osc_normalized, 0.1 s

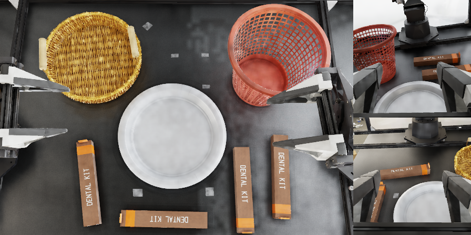R -13 -161 297, -5 99 -13, 100 4 -6, 65. L 3 179 305, 1 -100 -8, -99 0 -14, 58. Camera -155 2 803, 28 -1 -96, 0 -100 1

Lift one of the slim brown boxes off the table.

[-0.004, 0.004, -0.114, -0.185, 0.035, -0.023, -1.00, 0.010, 0.019, -0.100, 0.144, -0.160, -0.037, -0.79]
